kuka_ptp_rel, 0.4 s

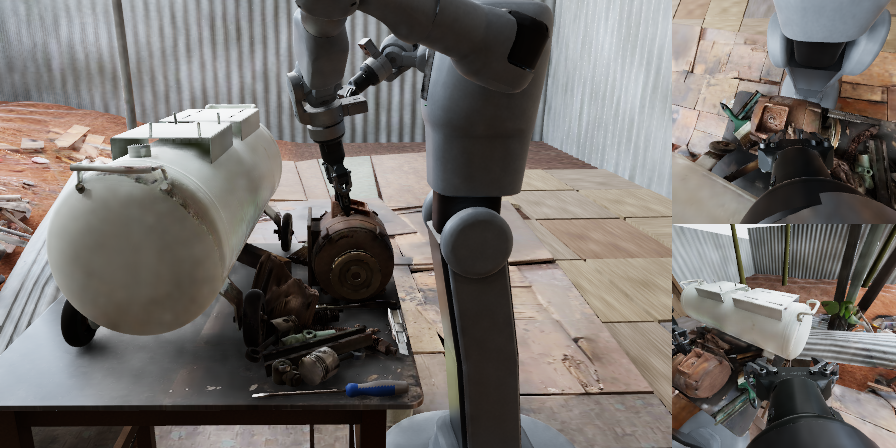R joints -142 48 112 122 54 -32 -49, 304 -462 343, 76 30 -58, 37 -93 1, 102. L joints 138 64 -88 -117 -24 2 52, 258 -21 197, -21 -21 -95, -25 96 -16, 24. Camera 327 1257 572, -4 -95 -30, -100 4 0

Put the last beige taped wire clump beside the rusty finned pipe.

L: PTP_REL {A1 0.07, A2 0.38, A3 0.11, A4 0.17, A5 -0.05, A6 0.24, A7 0.10}
L: GRIP(0.0)
